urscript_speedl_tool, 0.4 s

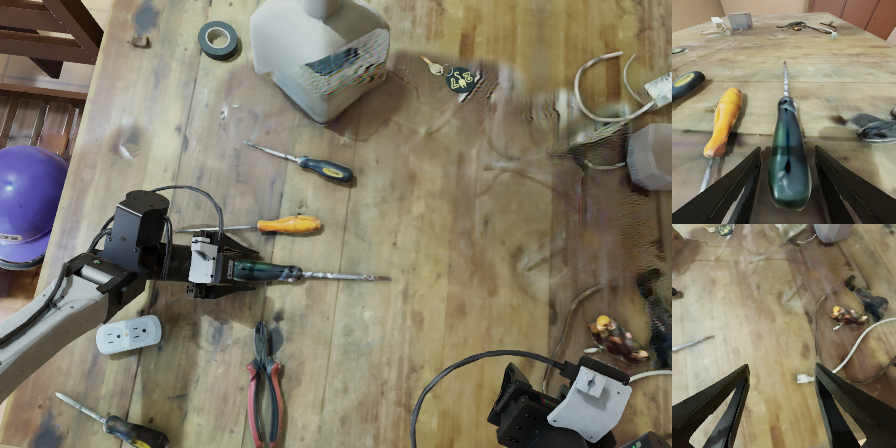R 272 571 -79, 22 80 56, 93 0 -37, 67. L -115 727 78, 89 45 -4, -5 1 -100, 55. Camera 744, 4 98 21, 100 -4 0

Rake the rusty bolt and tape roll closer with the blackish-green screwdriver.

speedl(in_tool([0.000, 0.000, 0.000, 0.00, 0.00, 0.00]), a=5) # right
rq_move(78) # right
speedl(in_tool([-0.001, 0.002, 0.000, 0.00, 0.00, 0.00]), a=5) # left
rq_move(116) # left
